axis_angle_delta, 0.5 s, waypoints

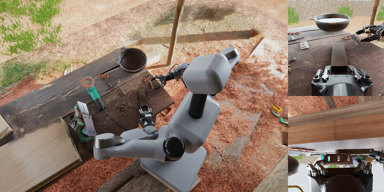R 402 -242 39, 56 78 -26, -81 58 1, 83. L 355 -62 12, 63 -67 -40, -73 -68 0, 46. Camera 2 469 1228, 28 -43 -86, -83 -56 1

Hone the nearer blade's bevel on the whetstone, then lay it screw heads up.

right position: -0.1 0.0 -0.8; rotation: -0.01 -0.58 0.81 1.3; gripper: 6.1
left position: 0.0 0.0 0.0; gripper: 0.1
